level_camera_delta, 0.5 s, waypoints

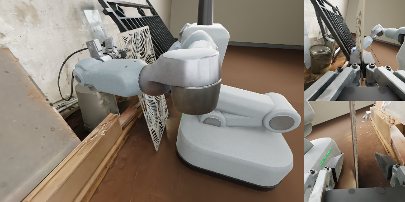R 63 513 1084, -19 24 -95, -93 25 25, 60. L -127 164 731, 27 -4 96, 93 -25 -28, 3. Camera 860, 0 55 84, 100 0 0

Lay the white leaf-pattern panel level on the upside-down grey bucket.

R505500500500502501459 L500500500500500500497
